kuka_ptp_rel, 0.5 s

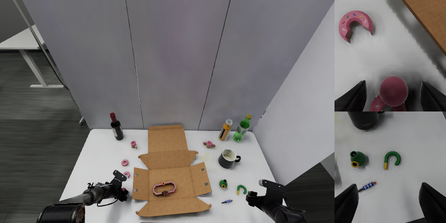R joints -10 41 -36 -2 53 3, 190 -352 214, 59 -11 -80, -24 -97 -4, 66. L joints 3 90 -24 -61 15 91, 258 276 29, 35 -20 -91, -49 -87 0, 60. Camera -46 32 945, 71 2 -71, 3 -100 1

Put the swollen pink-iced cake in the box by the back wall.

R: PTP_REL {A1 -0.05, A2 -0.02, A3 0.04, A4 0.05, A5 0.01, A6 -0.07}
R: GRIP(65.4)
L: PTP_REL {A1 -0.16, A2 0.58, A3 0.05, A4 -2.17, A5 -0.51, A6 1.94}
L: GRIP(59.2)
